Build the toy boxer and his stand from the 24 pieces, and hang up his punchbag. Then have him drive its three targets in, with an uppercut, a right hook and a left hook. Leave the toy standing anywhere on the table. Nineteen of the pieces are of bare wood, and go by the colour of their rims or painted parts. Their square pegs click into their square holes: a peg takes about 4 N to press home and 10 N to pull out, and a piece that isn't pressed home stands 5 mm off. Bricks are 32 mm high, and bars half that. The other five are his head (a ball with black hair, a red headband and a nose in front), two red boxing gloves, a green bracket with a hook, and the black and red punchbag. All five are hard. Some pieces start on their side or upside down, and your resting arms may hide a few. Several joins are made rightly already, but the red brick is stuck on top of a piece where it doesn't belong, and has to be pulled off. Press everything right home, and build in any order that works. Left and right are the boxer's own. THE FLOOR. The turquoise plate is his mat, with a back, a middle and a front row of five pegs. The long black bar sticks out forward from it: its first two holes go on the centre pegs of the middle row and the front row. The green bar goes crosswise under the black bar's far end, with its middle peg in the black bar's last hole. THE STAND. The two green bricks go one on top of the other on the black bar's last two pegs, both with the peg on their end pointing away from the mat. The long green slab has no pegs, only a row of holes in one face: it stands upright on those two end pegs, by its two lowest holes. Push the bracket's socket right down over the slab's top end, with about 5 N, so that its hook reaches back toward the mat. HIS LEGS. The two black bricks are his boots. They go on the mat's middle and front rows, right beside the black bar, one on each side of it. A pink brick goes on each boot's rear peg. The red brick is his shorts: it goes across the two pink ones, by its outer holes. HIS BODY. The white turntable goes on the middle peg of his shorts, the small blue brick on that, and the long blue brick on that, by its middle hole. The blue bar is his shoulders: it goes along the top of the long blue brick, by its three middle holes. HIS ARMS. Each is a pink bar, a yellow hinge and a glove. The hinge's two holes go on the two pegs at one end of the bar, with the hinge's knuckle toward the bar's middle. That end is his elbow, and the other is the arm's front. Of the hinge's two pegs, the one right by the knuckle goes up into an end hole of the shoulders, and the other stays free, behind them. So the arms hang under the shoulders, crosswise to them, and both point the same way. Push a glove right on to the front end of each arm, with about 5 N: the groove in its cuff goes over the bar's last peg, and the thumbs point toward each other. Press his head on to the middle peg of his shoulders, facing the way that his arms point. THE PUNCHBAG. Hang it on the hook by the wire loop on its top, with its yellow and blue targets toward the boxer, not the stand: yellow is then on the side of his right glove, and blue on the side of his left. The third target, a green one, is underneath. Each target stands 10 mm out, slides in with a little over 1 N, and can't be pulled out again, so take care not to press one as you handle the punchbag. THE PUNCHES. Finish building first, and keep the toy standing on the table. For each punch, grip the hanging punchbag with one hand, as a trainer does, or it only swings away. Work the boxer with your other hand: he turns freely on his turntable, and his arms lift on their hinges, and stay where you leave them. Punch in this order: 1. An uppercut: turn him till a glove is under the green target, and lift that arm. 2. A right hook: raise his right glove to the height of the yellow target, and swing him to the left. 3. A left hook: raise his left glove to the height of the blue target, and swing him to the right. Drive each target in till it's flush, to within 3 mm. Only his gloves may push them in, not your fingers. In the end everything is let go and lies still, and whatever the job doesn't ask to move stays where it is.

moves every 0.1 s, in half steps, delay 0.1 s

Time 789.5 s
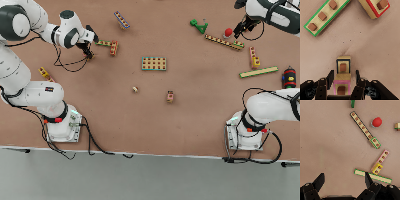C570 R620716420500600500587500549089e637620304 L396781433500600501558501419051e375626362

L500508504
L502502502500500500460
L502498502500500500460
L502496500500500500460
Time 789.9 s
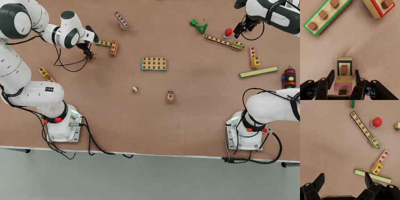C570 R620716420500600500587500549089e637620304 L396783434500600501559501419041e375626364

L500496498500502500468
L500496498500502500469
L500496498500500500469
L500496498500502500469
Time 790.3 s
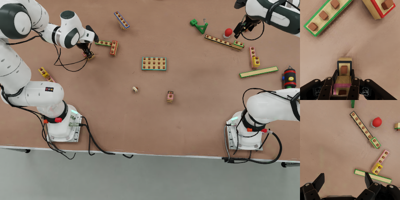C570 R620716420500600500587500549089e637620304 L396783434500600501559501419032e375626364

L500496498
L500496498
L500496498
L500496498
L500496498
L500496498
L500498498
L500496498
L500498498
L500498498
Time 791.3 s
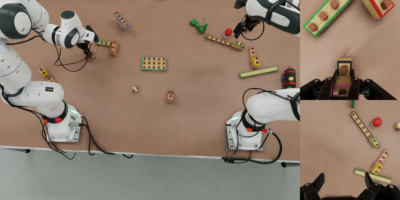C570 R620716420500600500587500549089e637620304 L396782434500600501558501419032e375626364

hold
L498498496
L498498496
L498500496
L498500496
L498500494
L498500496
L500500496
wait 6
L500496500
L500490500
L500470500
L500450500
L536424506500492500490
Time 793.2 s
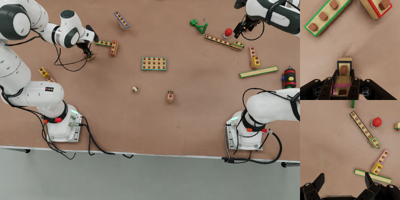C570 R620716420500600500587500549089e637620304 L396781433500600500558501419032e375625362

L572406511500486500490
L622414517500476500490
L658428522502468498490
L680454504500460498490
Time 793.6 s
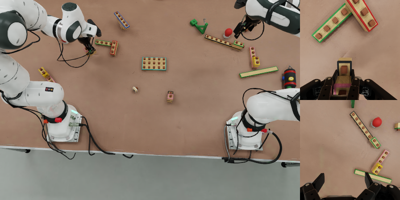C570 R620716420500600500587500549089e637620304 L402770434499600500562501421032e376623353

L686476486498454496490
L684490474496448496490
L682500472496444496490
L684504482496440496490
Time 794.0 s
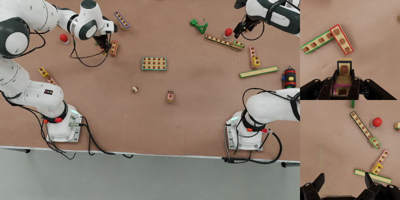C570 R620716420500600500587500549089e637620304 L428762430499600502576502436032e380622350

L688508494496440498490
L692510504496442500490
L694512512496444500490
L696518514496448500490
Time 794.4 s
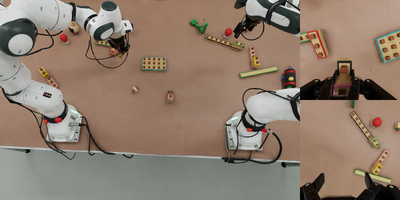C570 R620716420500600500587500549089e637620304 L453759424500600502592501461032e386624354

L696526514498452500490
L684542514498458502490
L674558516498464502490
L630574523498474504490
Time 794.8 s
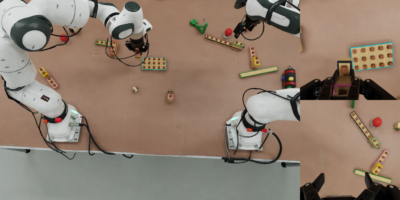C570 R620716420500600500587500549089e637620304 L483759421501600500599499486032e396631364

L590586529500480504490
L548582534500488504490
L524570534502492504490
L516552532504494502490
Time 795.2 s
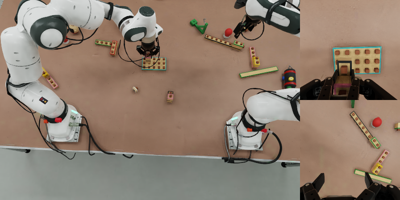C570 R620716420500600500587500549089e637620304 L496767420501600498600499494032e405638371

L516538530506494502490
L518530528506496502490
L520526526506496502490
L518526524506496502490
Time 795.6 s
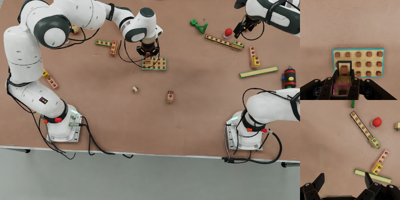C570 R620716420500600500587500549089e637620304 L495769421500600497600500495032e406640373

L518528524506496502490
L516528524506498502490
L516528520
L514522512
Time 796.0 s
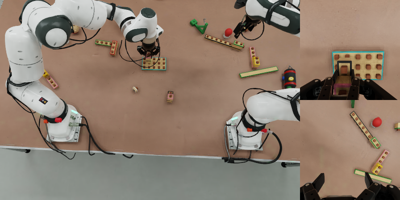C570 R620716420500600500587500549089e637620304 L496770423499600499600501496032e407641374

L510514508
L504504504
L498496502
L496492500
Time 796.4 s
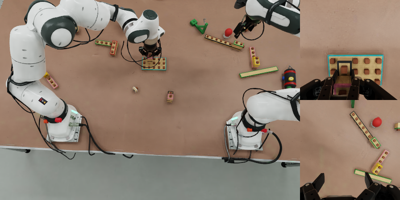C570 R620716420500600500587500549089e637620304 L498774424499600499600501496032e409644376

L494492498
L494492496
L494492496
L494492496
L494494496
L492496494
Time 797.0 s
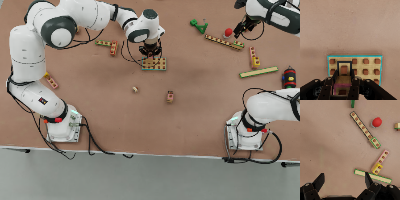C570 R620716420500600500587500549089e637620304 L499773424500600500600500496032e409644376

L492500494
L492502492
L494502494
L496500496
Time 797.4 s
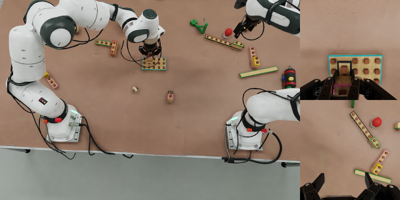C570 R620716420500600500587500549089e637620304 L498772424499600500600501496032e409643375

hold
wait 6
L500502500496498500490
L498502502492498500490
L496502502488498502490
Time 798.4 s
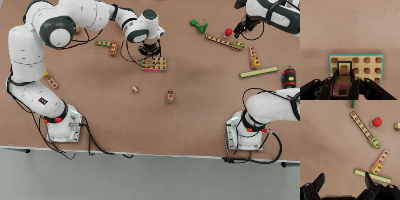C570 R620716420500600500587500549089e637620304 L497772424499600500600501496032e408643375

L496502500484498502490
L504502498482500500490
L512502496482500498490
L516504496486502498490
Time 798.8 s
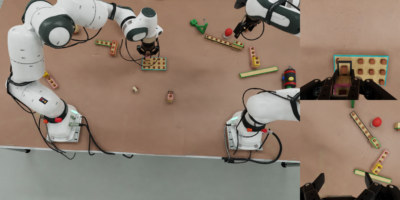C570 R620716420500600500587500549089e637620304 L494772425497600497600503498032e407643376

L520508496488502498490
L522510494488502498490
L522510494490502496490
L520510498492502496490
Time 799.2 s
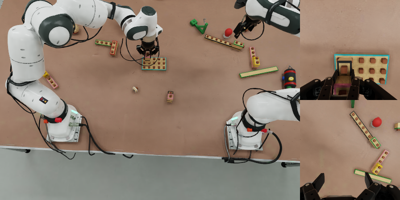C570 R620716420500600500587500549089e637620304 L495772424497600494600503497032e407644376

L514508502
L506504502
L502500502
hold
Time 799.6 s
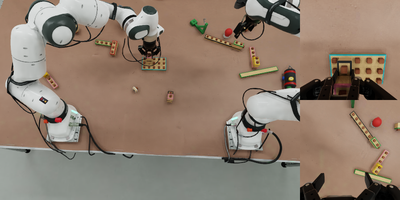C570 R620716420500600500587500549089e637620304 L497774424498600491600501497032e408646378

L498498498
L496498498
L496500498
L496500498
L496502498
L496502498
L496502498
L496502498
L496504498
L496504498
L496504498
L496504498
L496504498
L496504500
L496504500
L498504502
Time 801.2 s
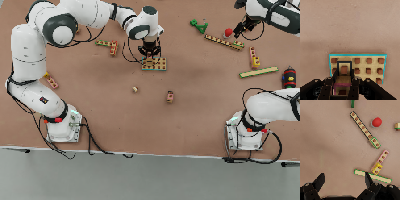C570 R620716420500600500587500549089e637620304 L497774424498600491600501497032e409646379

hold
L500502504
L500502504
L500502504
L500504504
L500504504
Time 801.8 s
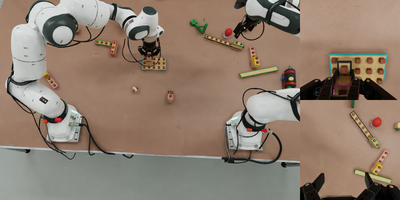C570 R620716420500600500587500549089e637620304 L497775424498600491600501497032e409646379

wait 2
L502502500
L502504500
L500506500
L500508500
L500510500
L500512500
L500512500
L498512500
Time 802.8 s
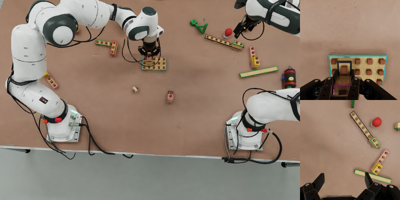C570 R620716420500600500587500549089e637620304 L497775424499600491600501497032e409646379

L498512500
L498512500
L498512500
L498512500
L498512500
L498512500
L496510500
L494508500
L492508500
L492508500
L492508500
L492508500
L492508500
L492508500
L492508500
L492508500
L492508500
L492508500
L492508500
L492508500
L496498500500498500490
L500488500500498498490
L500482500
L498478500
L498476500
L498476500
L498476500
L498476500
L498476500
L498476498
L496480496
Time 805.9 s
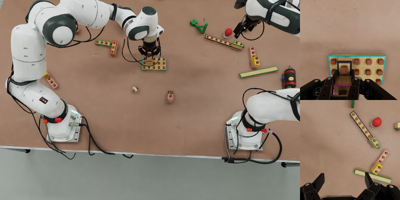C570 R620716420500600500587500549089e637620304 L497774425500600492600500497032e408646378

L496488492
L494496490
L496500490
L498502492
